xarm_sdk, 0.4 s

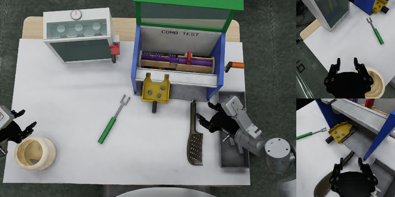R 342 -143 97, 56 59 -59, 67 -73 -9, 46. L 302 395 165, 56 -42 -71, -69 -71 -12, 41. Camera 176 40 1036, 22 0 -98, 1 -100 0
right.set_servo_cartesian([341.6, -142.5, 97.4, -170.9, -53.4, 35.3])
right.set_gripper_position(560)
left.set_servo_cartesian([301.6, 395.3, 165.0, -170.1, -43.7, -51.3])
left.set_gripper_position(502)

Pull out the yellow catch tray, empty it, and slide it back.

right.set_servo_cartesian([340.4, -111.0, 98.8, -173.5, -52.0, 46.2])
right.set_gripper_position(637)
left.set_servo_cartesian([252.6, 413.8, 153.1, -170.0, -37.9, -57.9])
left.set_gripper_position(494)
